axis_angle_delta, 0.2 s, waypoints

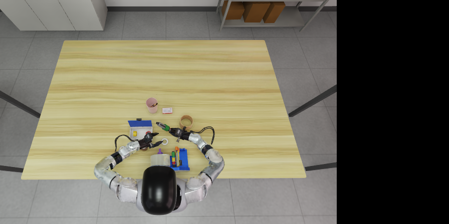R 336 -47 78, 41 83 -39, -91 36 -19, 20. L 287 27 96, 42 -85 -32, 86 48 -16, 53. Camera 14 -26 1101, 40 0 -92, 0 -100 0

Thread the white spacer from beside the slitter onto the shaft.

right position: 0.0 0.0 0.0; rotation: -0.63 0.58 0.51 0.3; gripper: 0.0
left position: -0.2 0.0 -0.9; rotation: 0.95 0.15 -0.27 11.5; gripper: 5.8
